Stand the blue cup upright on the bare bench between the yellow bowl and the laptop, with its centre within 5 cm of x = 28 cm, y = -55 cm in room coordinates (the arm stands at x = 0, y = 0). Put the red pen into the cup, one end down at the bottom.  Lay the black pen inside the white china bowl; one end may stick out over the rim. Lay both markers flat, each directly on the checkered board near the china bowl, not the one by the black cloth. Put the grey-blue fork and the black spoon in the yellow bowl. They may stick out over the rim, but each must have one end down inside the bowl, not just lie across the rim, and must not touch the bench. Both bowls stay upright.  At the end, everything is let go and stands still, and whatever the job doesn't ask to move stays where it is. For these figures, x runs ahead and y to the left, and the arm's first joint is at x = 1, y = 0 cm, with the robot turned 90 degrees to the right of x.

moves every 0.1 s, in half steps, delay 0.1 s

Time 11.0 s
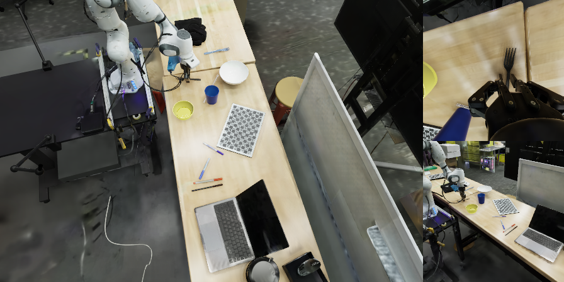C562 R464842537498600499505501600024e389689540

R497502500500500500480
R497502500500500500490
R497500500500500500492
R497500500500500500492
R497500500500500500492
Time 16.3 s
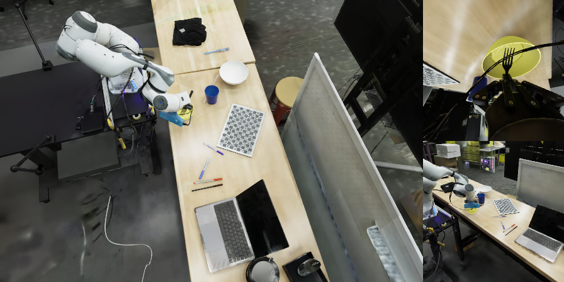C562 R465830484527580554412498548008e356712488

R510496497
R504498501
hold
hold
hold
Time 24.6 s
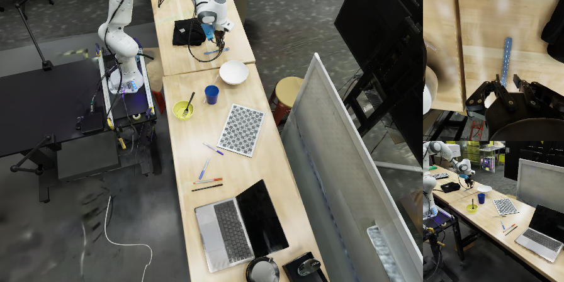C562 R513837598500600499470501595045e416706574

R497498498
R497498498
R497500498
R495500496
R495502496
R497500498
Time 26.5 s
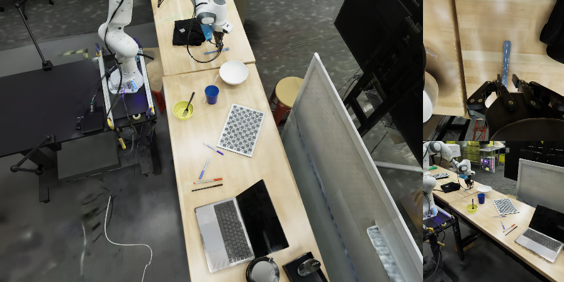C562 R511838597498600500475500597039e416706574

R516528502
R519526504
R519524504499502494500
R521524506499502494500
R519526504
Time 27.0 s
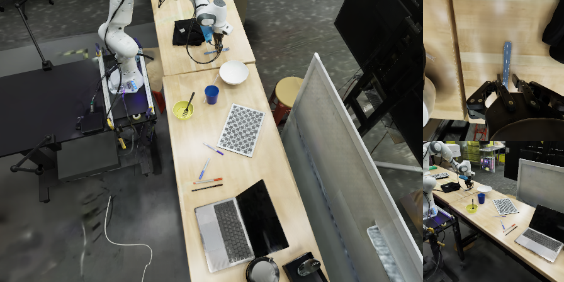C562 R511841597498600500475500597039e417707575

R519526504
R519526504
R520526503
R520526503
R520528503
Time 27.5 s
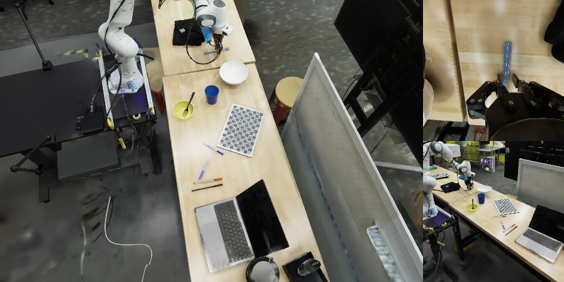C562 R511842597498600499475500597039e418707575

R519530502
R500500500500500500500
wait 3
R500500500500500500461
R500500500500500500461
R500500500500500500463
R498502499500500500473
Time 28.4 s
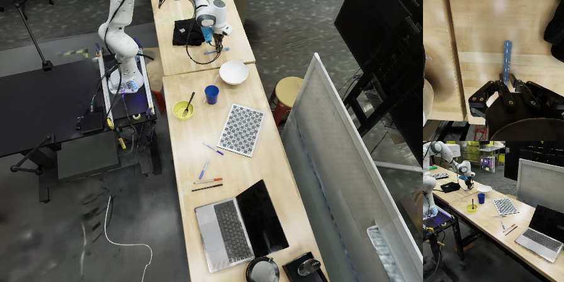C562 R511842597498600500476500597022e418707575

R498502499500500500482
R500502500500500500485
R500502500500500500485
R500502500500500500485
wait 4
R500476497
R498448496
R486414469499516504490
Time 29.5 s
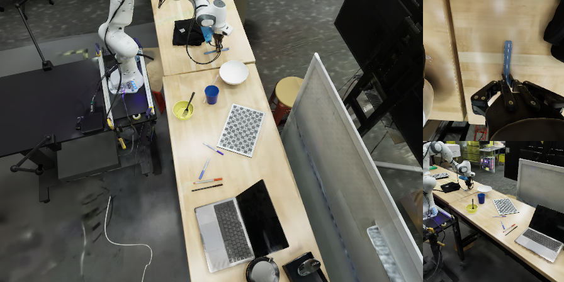C562 R511841597498600500476499597015e417707574

R474386445497528508490
R460382420497542510490
R450392407499548512490
R444406402499552512490
R442418401500554513490
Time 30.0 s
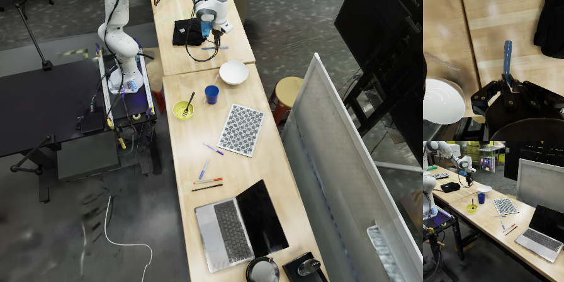C562 R507825585492600500496499600015e410699566

R445430411500550510490
R450436417500548510490
R461448433501540508490
R463454432501540508490
R464458425501542508490
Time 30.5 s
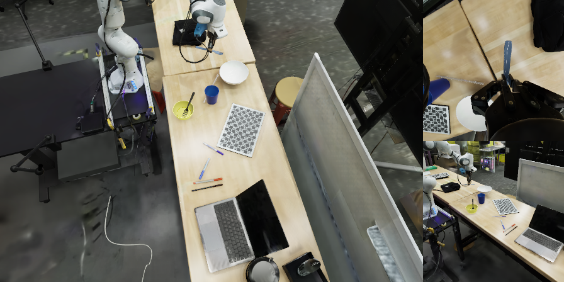C562 R498815570485599505526499597015e402693553

R471464435500536507490
R469466429501538506490
R467468425502540507490
R471472435501534506490
R469472429502536507490
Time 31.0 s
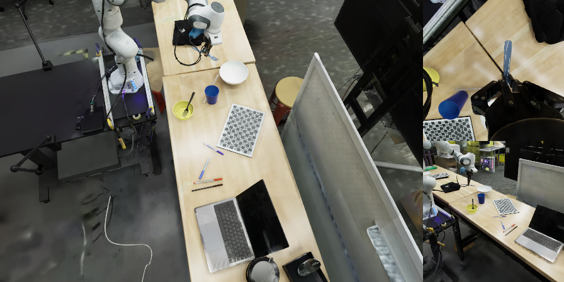C562 R492811557481598511548499588015e397691545

R467470425502542507490
R474474435502536504490
R471472428504538505490
R467470425504540505490
R474474435502534504490
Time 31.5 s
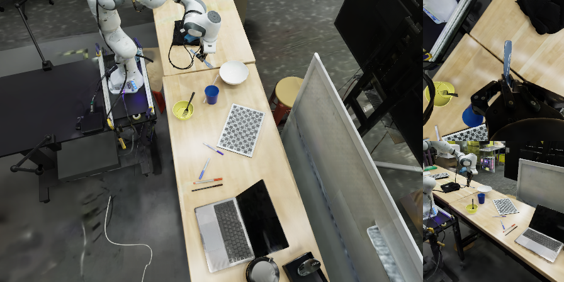C562 R486809545480596518566500575015e391690538

R471472428504538505490
R469472424504542505490
R474474435504536505490
R471474428505538504490
R468474423505542504490
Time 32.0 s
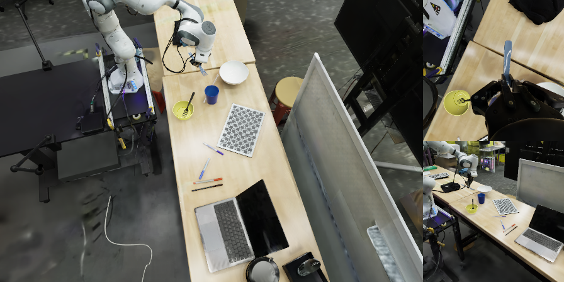C562 R481806533481595526582500558015e386689532

R474478435505536504490
R470480427506538502490
R468482423508542503490
R474484435505536504490
R473486430508538503490
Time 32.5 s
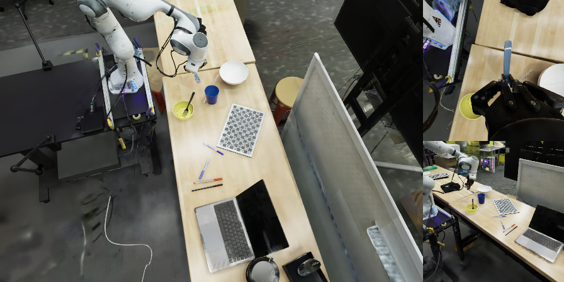C562 R475805520486593534593500538015e380690527

R473490427508542503490
R479492439506536502490
R476496432509540502490
R476502429510544500490
R483502437508538499490
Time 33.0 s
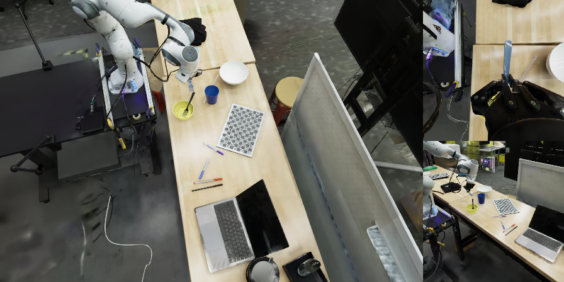C562 R468806508492591541599501517015e375690525

R480510430508540499490
R482516424507544498490
R487518428504540498490
R488536426504538498490
R490552427501536498490
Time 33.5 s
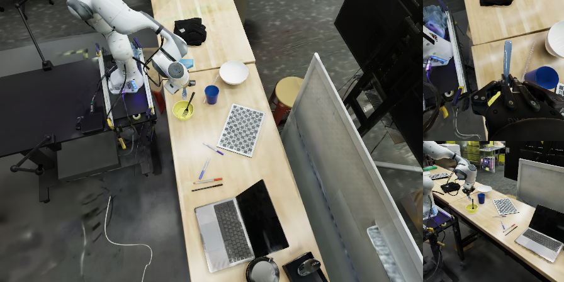C562 R462809498502587549600501494015e374690523

R493560427500532500490
R495572436494520501490
R503574447492512501490
R508572453488504503490
R510566457486500505490
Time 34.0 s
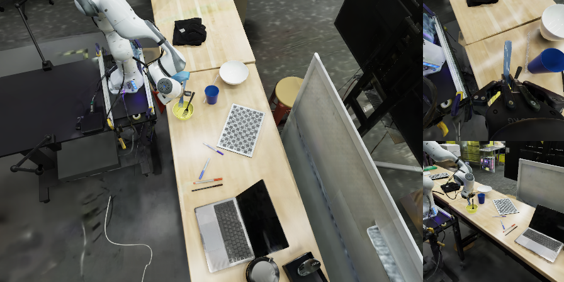C562 R460819492513583554597499478015e384690526

R507548458486498505490
R509536454486498505490
R511524453488498503490
R512518454492500501490
R511514456493500500490
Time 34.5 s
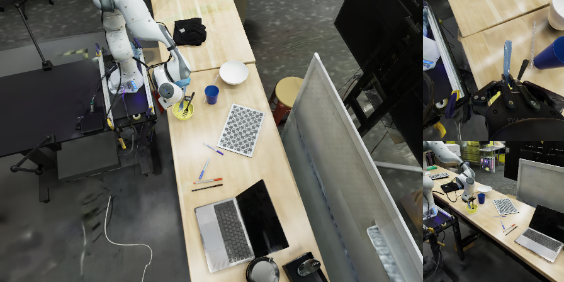C562 R459828490511585551597501478015e399692532

R509514459494498501490
R507512460
R508512463
R510508467
R510504470
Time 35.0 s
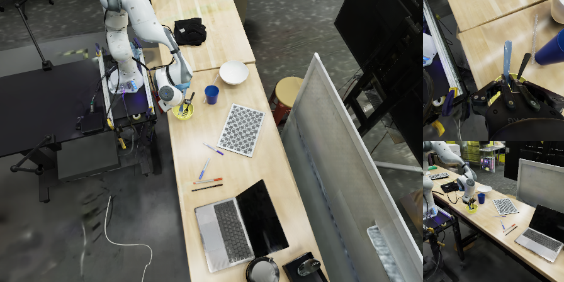C562 R459831487511586550597500477015e405694533

R512498474
R512496477
R512494477
R511494478
R510496480
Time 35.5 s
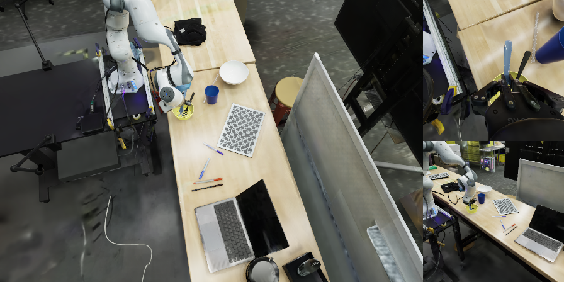C562 R459831486511586550598501478015e408695533

R505498486
R503500492
hold
hold
hold
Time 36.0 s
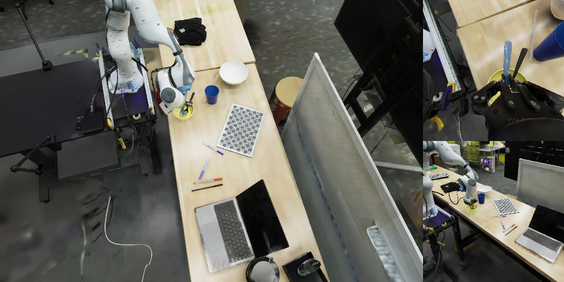C562 R460831483510587549598501478015e410696533

hold
hold
R499498502500502500514
R499498502500502500511
R499498502500502500511
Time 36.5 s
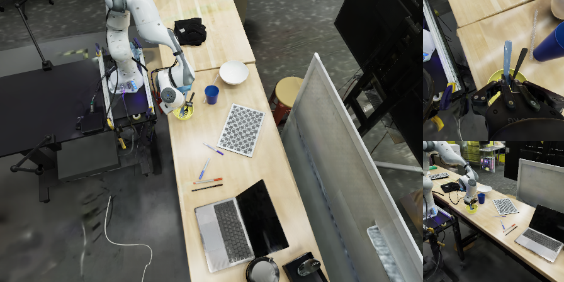C562 R460831483510587549598501479018e410696533

R499498502500502500505
hold
hold
hold
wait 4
R502472501498500499500
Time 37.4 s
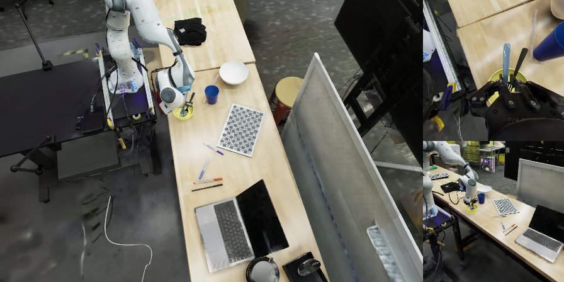C562 R460831483510587549598501478026e409696533

R503444500
R518436476493486500519
R534434455488474499519
R536450449487472500517
R538470436485464504508
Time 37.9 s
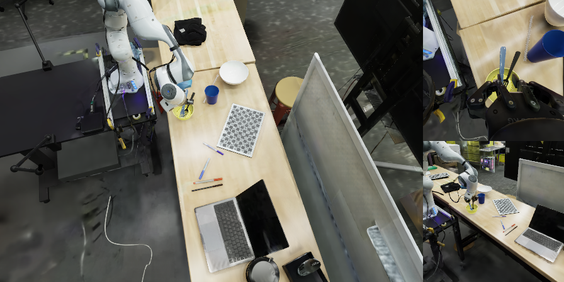C562 R462823480510588547598498482041e404694532

R541490426482456507500
R531506433484460508500
R532520424482456511500
R534526418482452511500
R529526429484458511500
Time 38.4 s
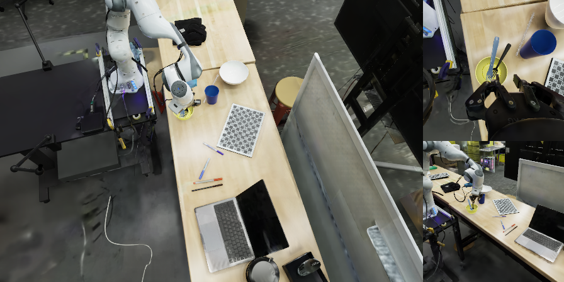C562 R470818470504592539600495501045e411697533

R534528425484456511500
R537532421484452508500
R532530431487458508500
R535534427485456506500
R539538422485454504500
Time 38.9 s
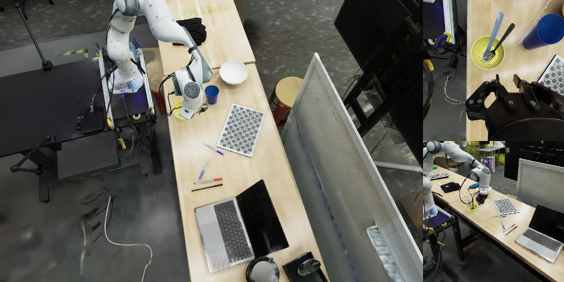C562 R477819457497596529597496523045e422704531

R536538432486458505500
R541542423485456504500
R546548417483452502500
R541546426484458501500
R543550423484456501500
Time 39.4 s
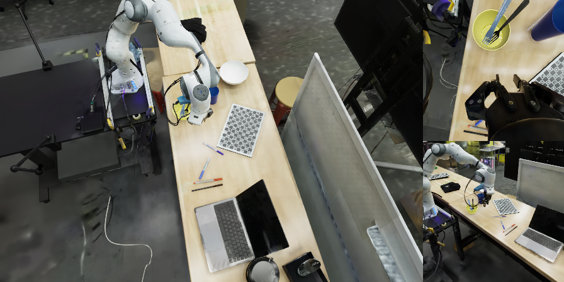C562 R484821446494598519590497544045e429710528

R547554418484454498500
R541550429486458499500
R545554424487456498500
R548554423487454498500
R545552431490458497500
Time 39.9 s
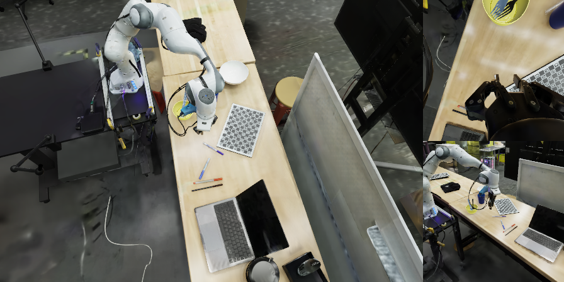C562 R491824433496599509579498562045e433716523

R543556437490460497500
R539556445491464498500
R536556452494468498500
R533554460494472498500
R529556469496476499500
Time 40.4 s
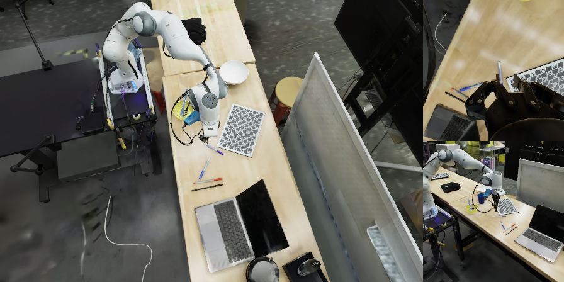C562 R497827423498600502566500575045e436721518

R524558478498480499500
R522560484500482500500
R521560486500484500500
R518560486500484500500
R518560486500486500500
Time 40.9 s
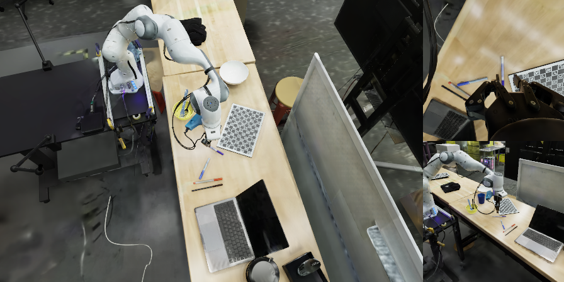C562 R499830420499600500561500579045e437724516

R516556489500486500500
R515552494500488500500
R514548495500490500500
R514544498503490500500
R511544498503490500500
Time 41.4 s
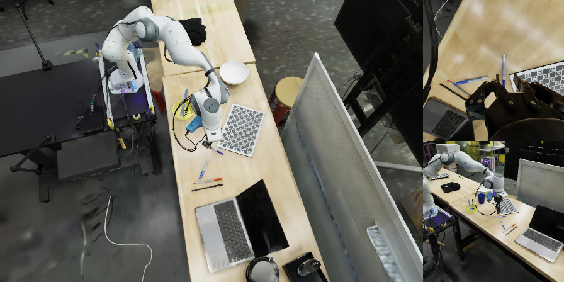C562 R500831418500600499560501580045e438726515

R511544498502490501500
R507540498502492501500
R507530498
R504514498
hold
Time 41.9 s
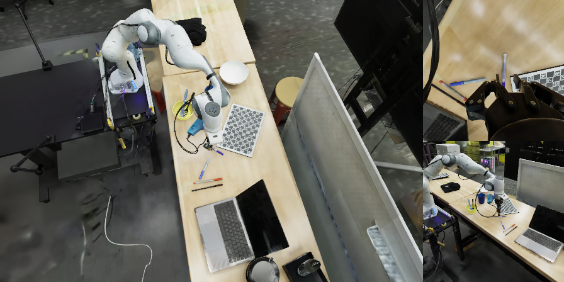C562 R501837418499600500556500583045e439729513

R502492501
R500490503
R498492503
R496494505
R495496506
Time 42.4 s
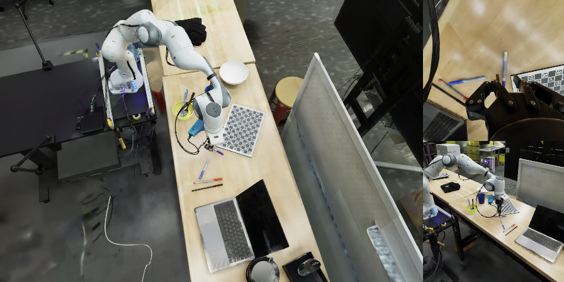C562 R502837418500600499556501583045e440730513

R495496506
R495496506
R495496506
R495498506
R495498506
R495500506
R496500505
R499500504
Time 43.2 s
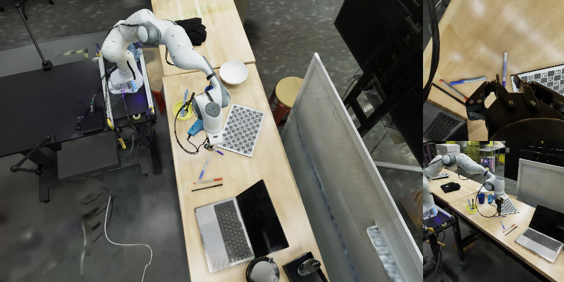C562 R501837418500600500556500583045e439729513

R500500503
R502500504
hold
hold
hold
hold
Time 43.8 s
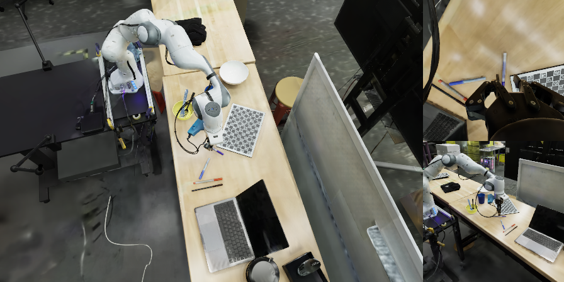C562 R502837418500600500556500583045e439729513

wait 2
R497506498499500502488
R498512496499500502488
R499516494499498502490
R502518491
R503522490
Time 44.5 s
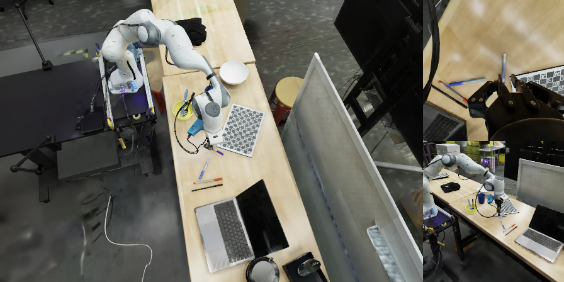C562 R501837419500600501556500583033e439729513

R501526488
R501530486
R502530484
R503528482
R506526479
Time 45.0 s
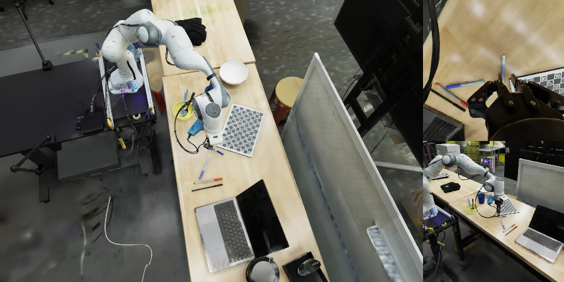C562 R501840420499600502556499583033e440730513

R506526479
R505526476
R508526476
R508526476
R508526476
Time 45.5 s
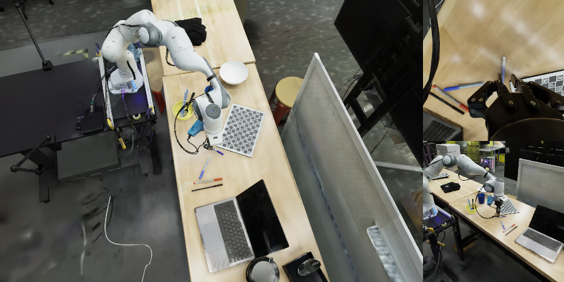C562 R500841421498600502556499583033e440731513

R508526476
R508526476
R509526474
R509526474
R511526476
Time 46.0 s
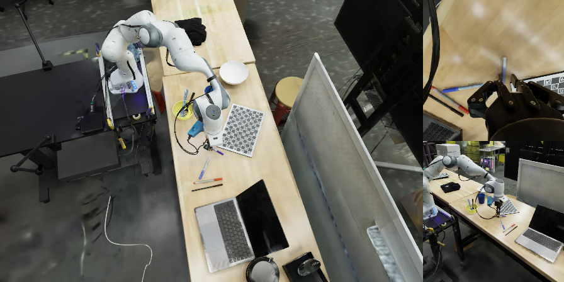C562 R500843420498600502556500583033e440731512

R511528476
R511530476
R500500500500500500500
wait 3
R500500500500500500467
R500500500500500500467
R500500500500500500469
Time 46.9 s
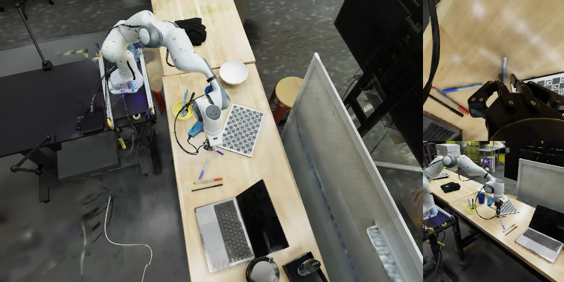C562 R500843420498600502556500583026e440732512

R498502499500500500479
R500502500500500500488
R500502500500500500492
R500502500500500500492
R500502500500500500491
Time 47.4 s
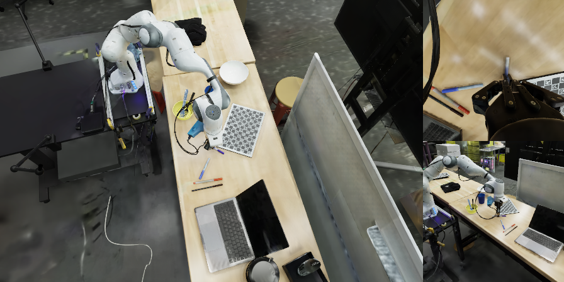C562 R500843420498600502556500583008e440731513

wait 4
R500478500
R500452500
R524436515500514500491
R547424528500530500491
R567440541499542502491
R577462543496548502491
R581484541495552504491
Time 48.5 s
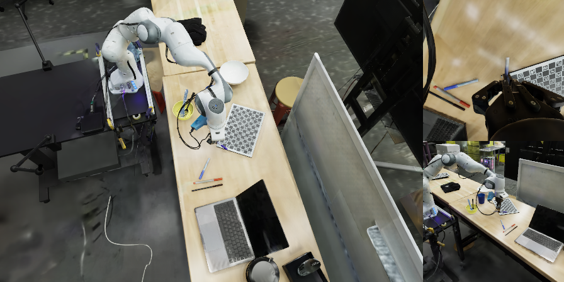C562 R507834426501600503566497575008e439728515

R581498539496554505491
R581504531495554506491
R585508527494554505491
R588512526494554505491
R588514526495552504491
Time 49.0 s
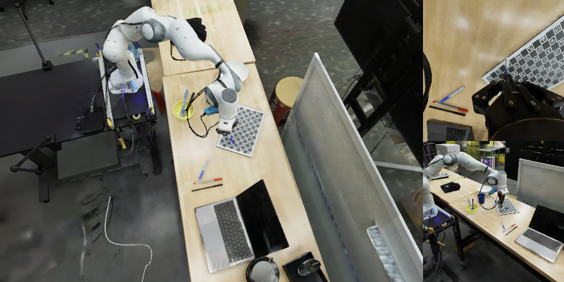C562 R521833436501600503587498550008e443731519

R568512516495538504491
R562516511495534504491
R552518507495530504491
R550520507496528502491
R542518504496520502491
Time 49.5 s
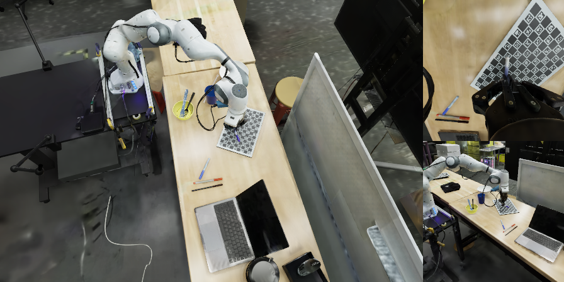C562 R532834442500600502596499528008e446737521

R533524500496514502491
R524526498496510502491
R518528496496506502491
R518526496496506502491
R519526494497506500491
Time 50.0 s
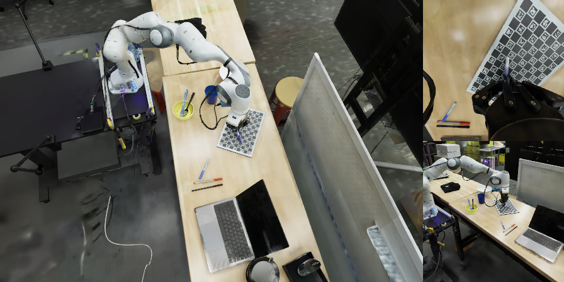C562 R534838443500600502598500522008e448740521

R522526494497506500491
R522524494
R520520493
R519514492
R517510490
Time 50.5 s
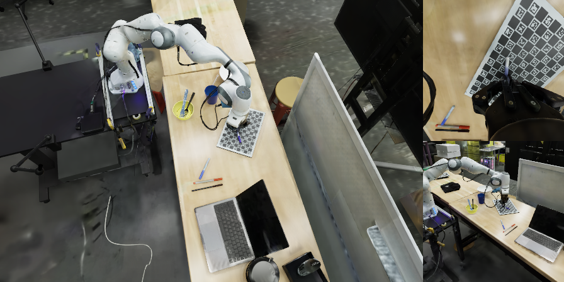C562 R535841444499600502598500520008e449742521

R517508490
R517508490
R514508491
R509506492
R505504494
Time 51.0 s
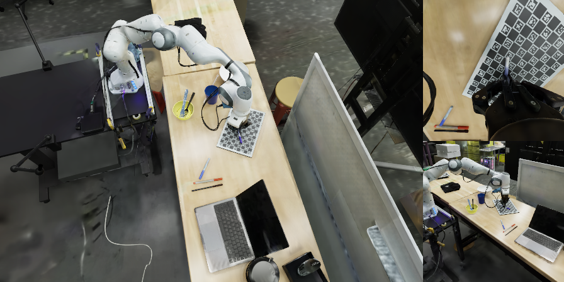C562 R537842443500600501598500519008e449744520

hold
hold
R496500502
R496498502
R496498502
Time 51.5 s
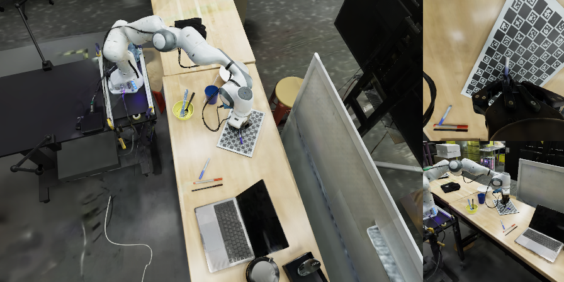C562 R537842442500600500598500519008e449746520

R496498502
R498498503
R498498503
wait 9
R499498502500500500515
R499498502500500500515
R499498502500500500515
R499498502500500500507
hold
